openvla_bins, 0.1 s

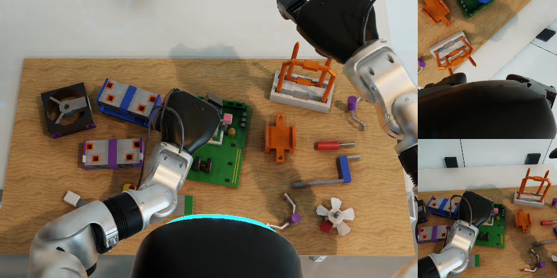R 130 -150 721, -21 -3 98, -74 -65 -18, 50, tips -32 53 137, -33 111 128, -56 40 57. L -23 -32 895, -4 -9 100, 59 -80 -4, 5, tips -2 78 127, 3 89 130, 43 42 57. Camera 859, -1 -38 -92

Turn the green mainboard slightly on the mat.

128 128 128 128 128 128 152 128 128 128 128 128 128 128 128 128 127 127 123 128 128 128 8 128 128 128 128 128 128 128 128 128
